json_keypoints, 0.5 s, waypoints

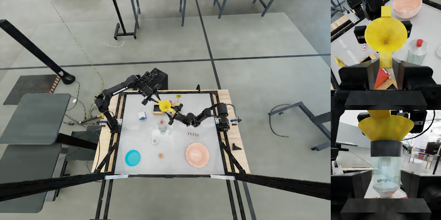R 100 4 185, 52 85 14, 83 -53 17, 48. L 138 69 256, -42 -68 -60, -75 63 -19, 21. Camera -295 0 1026, 42 2 -91, 0 -100 -3
{"right": {"points": [38.4, -97.4, 168.3, 72.0, 22.3, 179.1, 128.7, -14.2, 190.5]}, "left": {"points": [188.8, 150.4, 327.9, 122.6, 81.9, 252.0, 153.6, 55.7, 259.9]}}

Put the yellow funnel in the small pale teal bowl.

{"right": {"points": [38.5, -97.4, 168.1, 89.5, 11.1, 182.6, 111.3, -2.9, 187.0]}, "left": {"points": [165.5, 178.4, 432.6, 100.5, 103.7, 364.1, 114.3, 90.0, 368.9]}}
